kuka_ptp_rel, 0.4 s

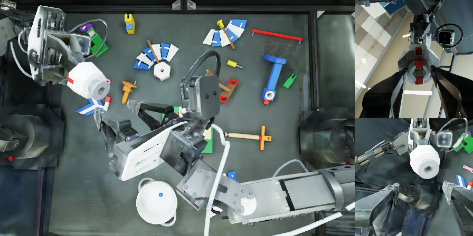R joints 10 8 -8 -66 50 129, 44 96 364, 57 76 -31, 31 -54 -78, 56. L joints 66 -5 43 -94 105 -21, 115 185 318, -56 -80 21, 75 -38 54, 30. Camera 2 -4 694, 9 2 -100, 1 -100 -2

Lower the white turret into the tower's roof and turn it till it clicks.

R: GRIP(55.3)
L: PTP_REL {A1 -1.32, A2 0.18, A3 0.68, A4 -2.30, A5 -0.03, A6 0.49}
L: GRIP(0.0)
